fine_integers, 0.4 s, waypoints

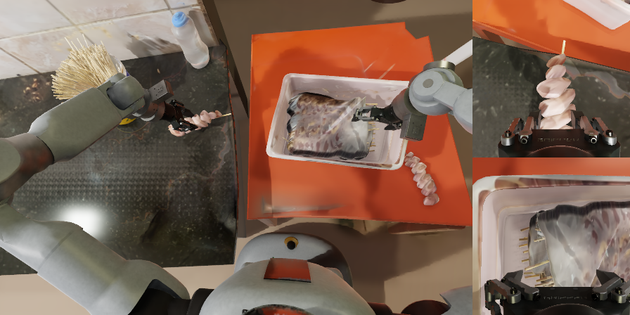R 486 -229 40, 12 25 -96, 16 95 27, 102. L 496 308 66, 14 -31 -94, -92 -39 -1, 42. Camera 137 -8 973, 25 18 -95, 5 -98 -17
48587,-22889,4011,2644,30063,4070,10165,49586,30843,6573,24314,-16218,4432,4216

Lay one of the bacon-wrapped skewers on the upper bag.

46042,-28946,10592,1192,30265,1074,7470,49177,21481,8656,23158,-17797,4856,3140
